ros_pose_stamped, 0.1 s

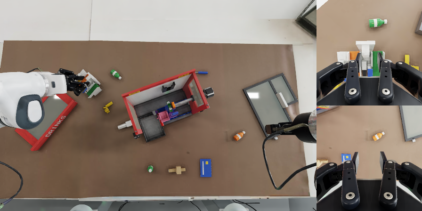R 456 -361 340, -1 1 -100, 6 -100 -1, 40. L 675 340 120, 32 -38 -87, -74 -67 2, 35. Camera 451 20 890, 14 -2 -99, 0 -100 2
right_pose: {position: {x: 0.4563, y: -0.3614, z: 0.3401}, orientation: {x: -1.000, y: -0.028, z: 0.006, w: 0.003}}
right_gripper: {position: 0.0396}
left_pose: {position: {x: 0.6750, y: 0.3404, z: 0.1196}, orientation: {x: 0.884, y: -0.392, z: 0.229, w: 0.111}}
left_gripper: {position: 0.0346}

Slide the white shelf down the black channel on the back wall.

right_pose: {position: {x: 0.4562, y: -0.3613, z: 0.3401}, orientation: {x: -1.000, y: -0.028, z: 0.006, w: 0.003}}
right_gripper: {position: 0.0395}
left_pose: {position: {x: 0.6857, y: 0.3376, z: 0.1101}, orientation: {x: 0.884, y: -0.389, z: 0.238, w: 0.101}}
left_gripper: {position: 0.0345}
